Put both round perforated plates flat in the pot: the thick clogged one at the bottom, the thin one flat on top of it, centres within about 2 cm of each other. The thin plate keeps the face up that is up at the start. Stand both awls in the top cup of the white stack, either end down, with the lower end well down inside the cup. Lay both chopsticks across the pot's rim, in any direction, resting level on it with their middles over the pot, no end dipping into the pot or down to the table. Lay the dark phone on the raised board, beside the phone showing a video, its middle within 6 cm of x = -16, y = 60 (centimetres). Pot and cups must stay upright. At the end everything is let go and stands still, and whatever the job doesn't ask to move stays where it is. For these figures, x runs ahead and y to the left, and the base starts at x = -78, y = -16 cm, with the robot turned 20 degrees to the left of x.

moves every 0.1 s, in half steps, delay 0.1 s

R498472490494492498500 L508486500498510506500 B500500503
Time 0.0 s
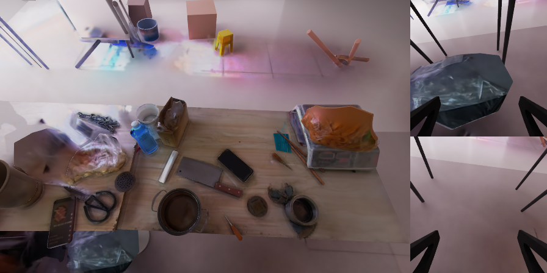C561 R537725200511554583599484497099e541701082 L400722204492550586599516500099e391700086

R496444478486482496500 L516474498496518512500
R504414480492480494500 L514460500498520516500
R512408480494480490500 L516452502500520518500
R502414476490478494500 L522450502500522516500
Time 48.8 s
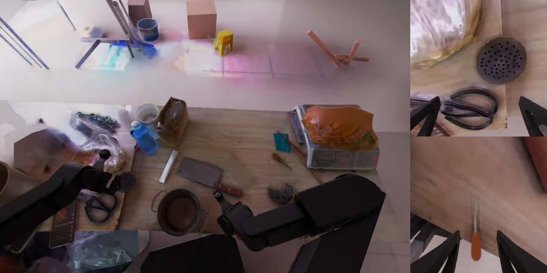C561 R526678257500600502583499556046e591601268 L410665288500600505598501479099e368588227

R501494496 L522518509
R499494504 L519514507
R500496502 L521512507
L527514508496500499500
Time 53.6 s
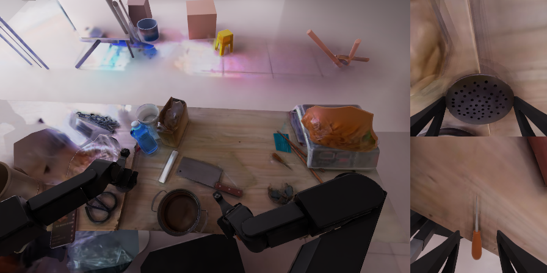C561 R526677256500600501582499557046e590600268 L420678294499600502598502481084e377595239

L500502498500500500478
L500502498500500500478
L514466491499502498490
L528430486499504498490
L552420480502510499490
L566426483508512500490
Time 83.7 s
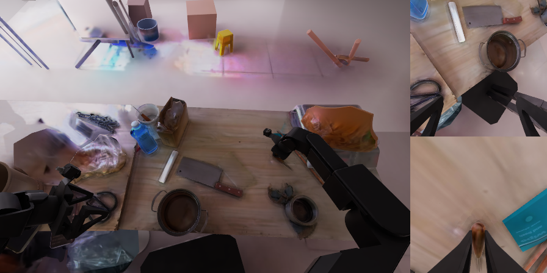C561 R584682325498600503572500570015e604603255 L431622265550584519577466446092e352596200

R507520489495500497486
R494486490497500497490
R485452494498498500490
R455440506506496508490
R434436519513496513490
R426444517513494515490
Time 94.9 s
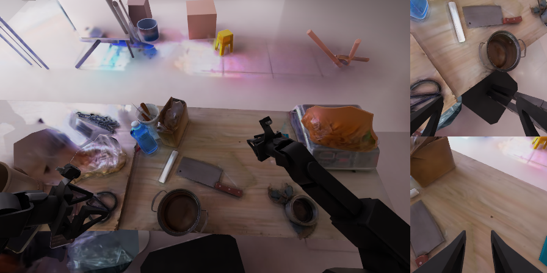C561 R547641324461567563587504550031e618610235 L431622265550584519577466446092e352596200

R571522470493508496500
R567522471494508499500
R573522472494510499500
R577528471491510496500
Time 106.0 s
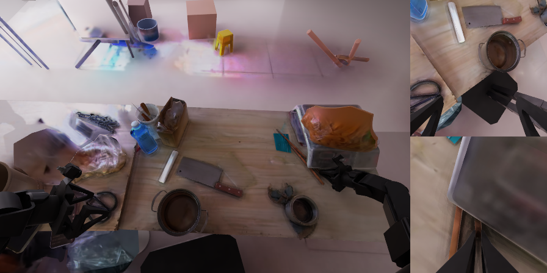C561 R631684305468581550584500554006e621606224 L431622265550584519577466446092e353596201

R512488484
R533488458
R546490437
R564488421497506495495
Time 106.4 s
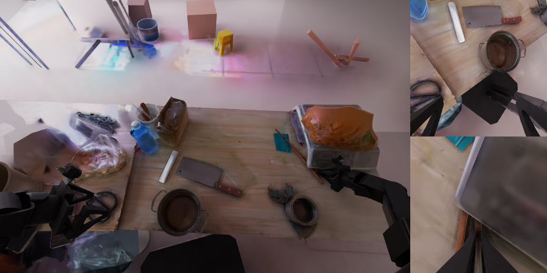C561 R630684304464578552583501556006e621605224 L431622265550584519577466446092e352596201

R572488417496506493495
R572490415494506492495
R576492416494506492495
R582492411494506490495
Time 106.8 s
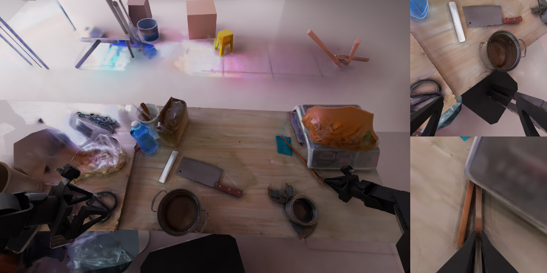C561 R634684294462577551582502558006e622602221 L430622265550584519577466446092e352596200

R588490408494510490495
R594490404493510488495
R594492404491510487495
R597490400491510487495
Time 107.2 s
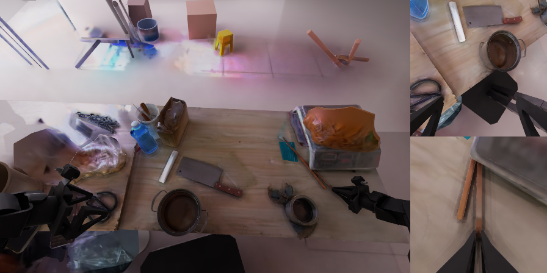C561 R640684285460575553581502559006e622600220 L430622265550584519577466446092e352596200

R601492393489510485495
R599492393489510485495
R594494395487508485495
R589496398487508486495
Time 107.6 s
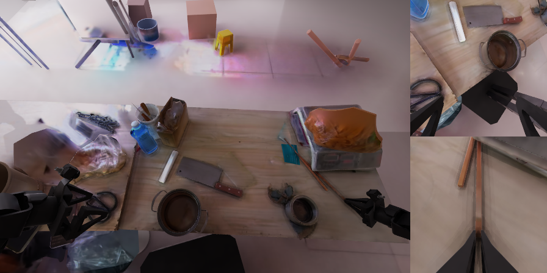C561 R649684274460574554581502558006e622599220 L430622265550584519577466446092e352596200

R590494394487508486495
R582494401487508486495
R552498432490504489495
R538462445490502491495
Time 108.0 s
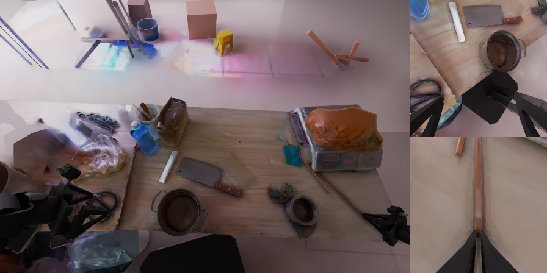C561 R660683260464576554583500555006e622599220 L431622265550584519577466446092e352596200

R536424447491502494495
R536426463499504494495e496458481
R528460478499504494495e497476495
R512496486495502497495
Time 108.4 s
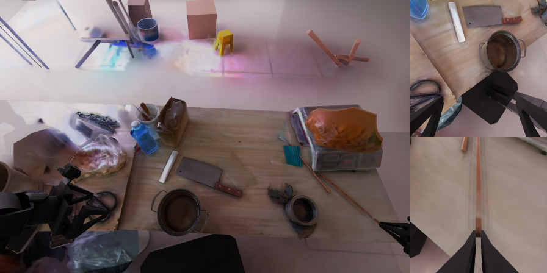C561 R665674252466579551583500555006e622595217 L431622265550584519577466446092e352596201

R505500497
R505500495
R506500493
R505500495
R505498497
R502498499
hold
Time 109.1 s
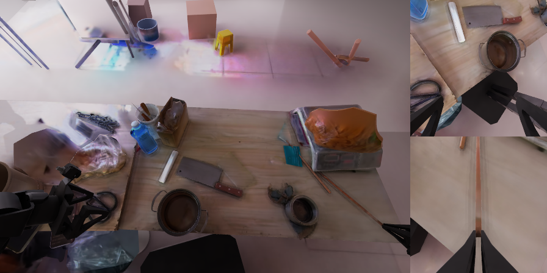C561 R666674251467580551584500555006e622594217 L431622265550584519577466446092e352596201

hold
hold
R510500484
R520498468
R526488461502500500495
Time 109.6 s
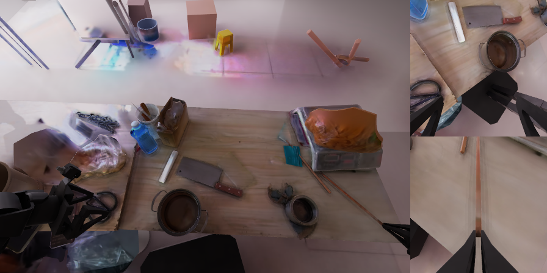C561 R666673251465577553584500555006e622595217 L431622265550584519577466446092e352596201

R523470466509500504495
R505452479515500508495
R489444487517500508495
R453428497519500505495
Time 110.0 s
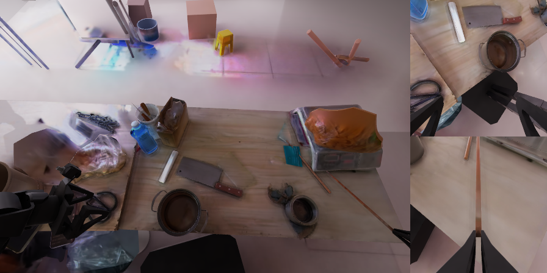C561 R668668247461571559583500555006e621595217 L431622265550584519577466446092e352596201

R426422501518498500495
R395412518525496508495
R384428519518494509495e465408399
R416460517513492507495e479452435
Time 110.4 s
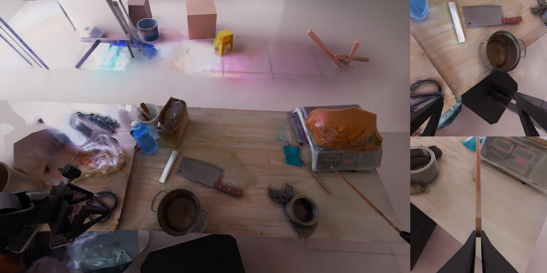C561 R657654246464567565584492554006e618577202 L431622265550584519577466446092e352596201

R454480512510494509495
R488498505
R495498505
R495498505
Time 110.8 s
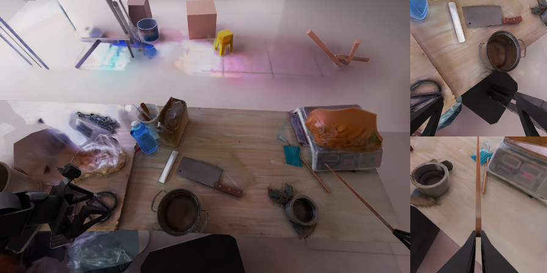C561 R650650247461563567583492556006e616571195 L431622265550584519577466446092e352596201

R495498505
R495498505
R495498503
R495500503
R495500503
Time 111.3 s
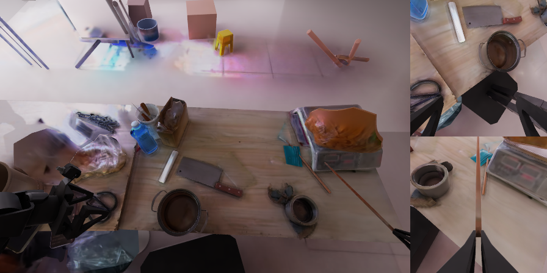C561 R650650248461562567583492556006e616571195 L431622265550584519577466446092e352596201

hold
hold
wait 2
R472498506500492498495
R444498511500484498495
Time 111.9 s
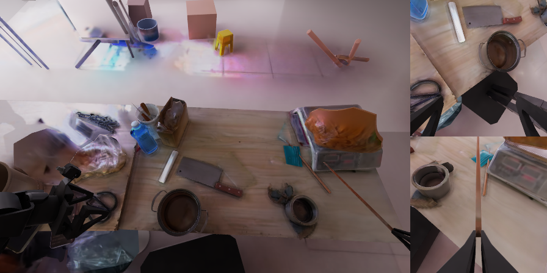C561 R649650248460562567582492557006e616571195 L431622265550584519577466446092e352596201

R423494512500480500495
R427492505500482498495
R427494503499482498495
R427498503496482499495
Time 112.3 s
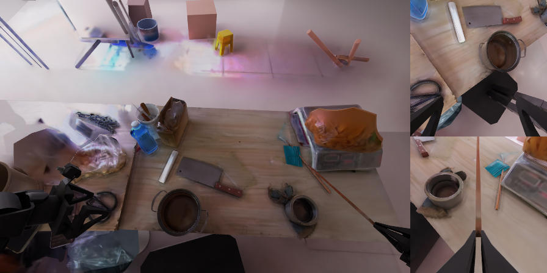C561 R635650253452561563575491566006e614568192 L431622265550584519577466446092e352596201

R427496505499480498495
R429498504499480498495
R429496504497482497495
R429498504497482497495
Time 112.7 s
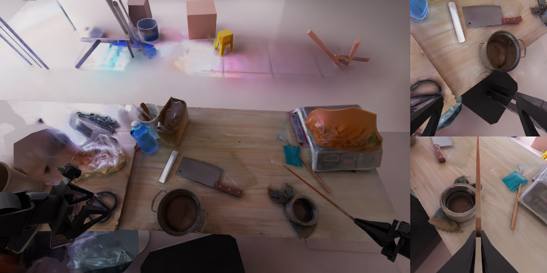C561 R621650256444560557566490575006e613566190 L431622265550584519577466446092e352596201

R427498503497482497495
R430500502497482497495
R429498504497482497495
R431498504497482497495
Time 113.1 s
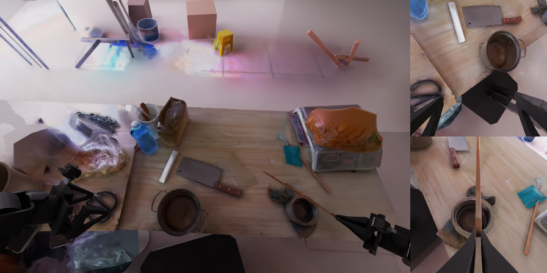C561 R607650258439561550555488582006e612565189 L431622265550584519577466446092e352596201

R429498505497482497495
R427502505497482497495
R424504506496480499495
R424506506496480501495
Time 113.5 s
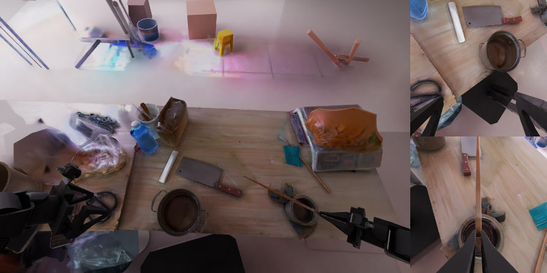C561 R593649260435563543545486588006e611564190 L431622265550584519577466446092e352596201

R424508508496482501495
R424510506494482501495
R424510506492480500495
R424512508492482500495
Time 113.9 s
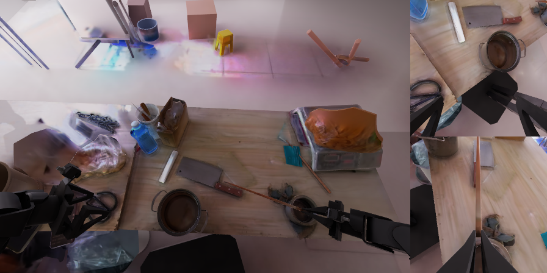C561 R579649263431564534534487593006e612565194 L431622265550584519577466446092e352596201

R424510508494482501495
R425510505494480501495
R424510506493482502495
R424510506491482502495
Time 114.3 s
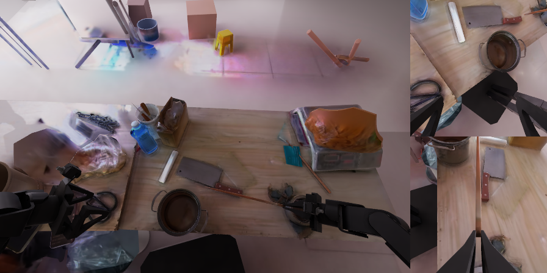C561 R565649266428565525523488597006e614569201 L431622265550584519577466446092e352596201

R427512505492482500495
R428510509494482501495
R426510507494482501495
R426510507494482501495
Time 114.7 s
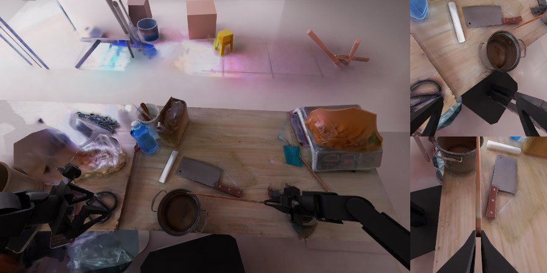C561 R551650269426566514511491599006e617577209 L431622265550584519577466446092e352596201

R426510507493482502495
R426510509495482503495
R427510513495482505495
R424506519495484511495
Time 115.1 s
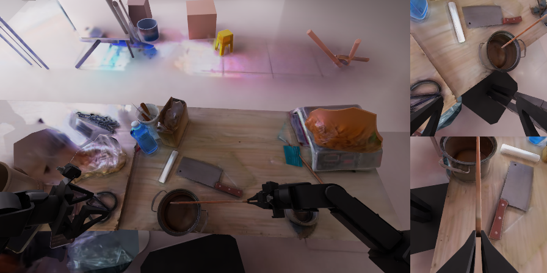C561 R537652269429570501497496600006e621600219 L431622265550584519577466446092e352596201

R421498530499486512495
R438500526496488499495
R437506524496488501495
R432512519493486502495
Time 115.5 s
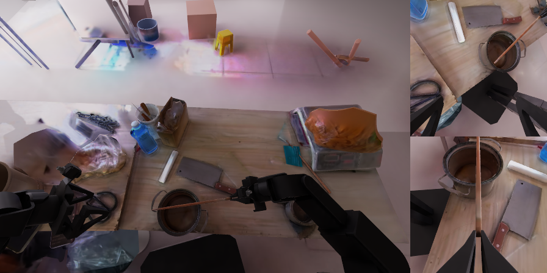C561 R522651273426567493486495599006e617631232 L431622265550584519577466446092e352596201

R459510515494492501495e464536547
R468510515494494501495e468526540
R468514515494494499495
R466512514494494501495
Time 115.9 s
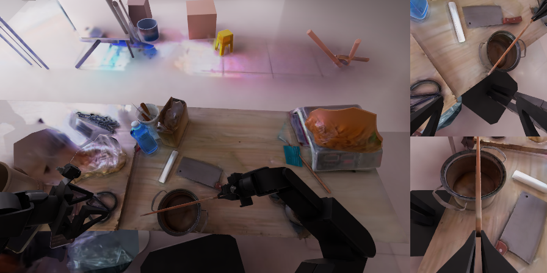C561 R513652274427567486478497597006e609639243 L431622265550584519577466446092e352596201

R479520509494498501495
R495530511
R498532510e497500503
R499534506495502497495e500500502
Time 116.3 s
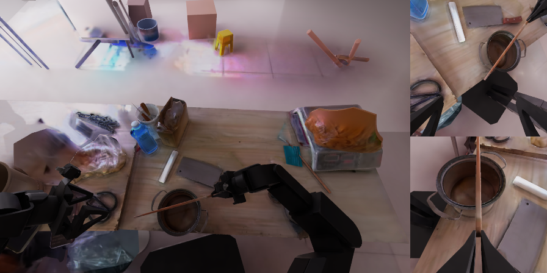C561 R508653275426565483475497597006e605641247 L431622265550584519577466446092e352596200

R505536503495500495495
R508530508
R506532508495504497495
R505534505495504497495
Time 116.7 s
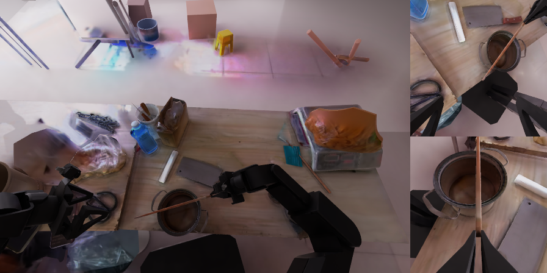C561 R508656276427566483474497597006e605642247 L431622265550584519577466446092e352596200

R504532501493502496495
R504526501492502498495
R503520503494504499495
R505520503494504499495
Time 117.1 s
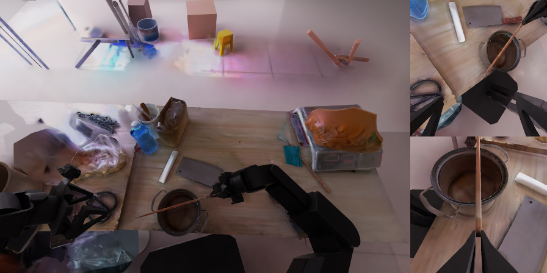C561 R508658276427566482474497597006e605642247 L431622265550584519577466446092e352596200

R506522501495502497495
R506520501495502497495
R503514503
R502508500
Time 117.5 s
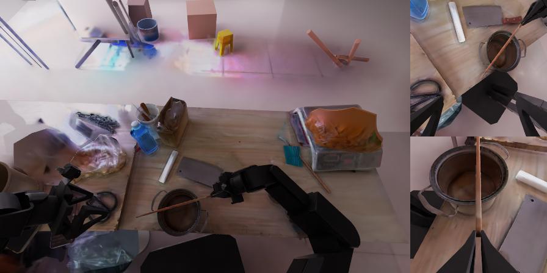C561 R508659276427566482475499597006e605643247 L431622265550584519577466446092e352596200

R500504500
hold
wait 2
R500502500500500500515
R500502500500500500515
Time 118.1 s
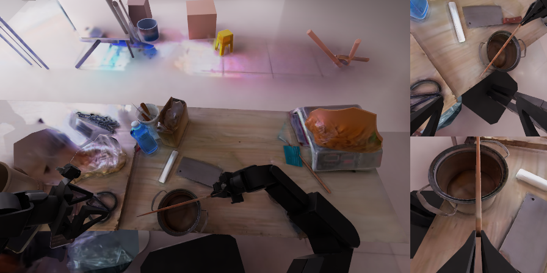C561 R508660276427566482475499597007e605643247 L431622265550584519577466446092e352596200

R500500500500500500513
hold
R517464504499502498500
R537432509499506494500
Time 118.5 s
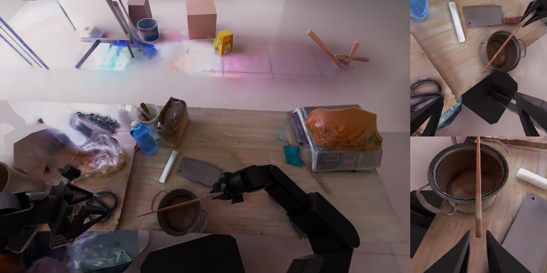C561 R508660276427566481475501597019e606642246 L431622265550584519577466446092e352596200

R563440519504514484500
R577468521508520477500
R578494509502522474500
R573494503500520473500e537426458
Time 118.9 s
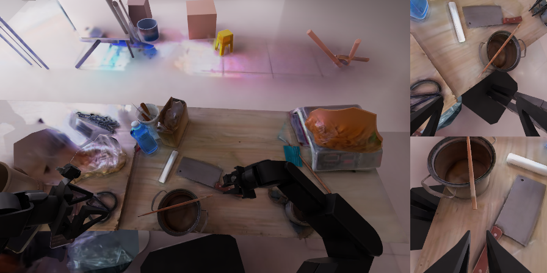C561 R520654280434574489487504599019e611632242 L431622265550584519577466446092e352596200

R575494504500520473500e533424459
R576490508502520474500
R574488510502520476500
R572490509502520476500
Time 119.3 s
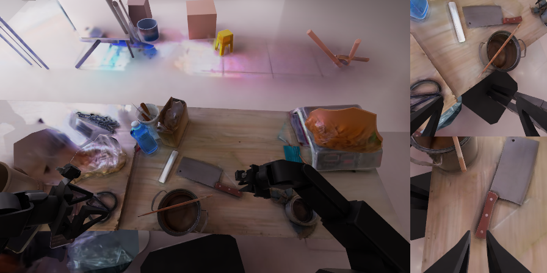C561 R535656282448585496504506600019e617621235 L431622265550584519577466446092e352596200

R573490514503522480500
R574492518504522484500
R577500521501524486500
R580506526501524488500
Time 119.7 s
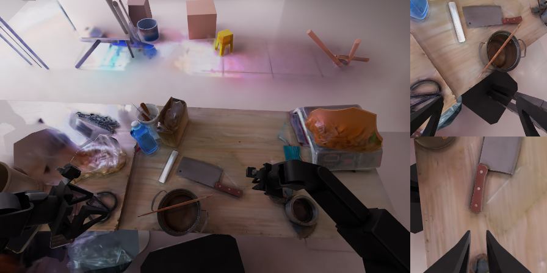C561 R548656285459591503517505598019e620614229 L431622265550584519577466446092e352596200

R581512524500524492495
R583516524499524494495
R585516525499524494495
R582514526499524494500
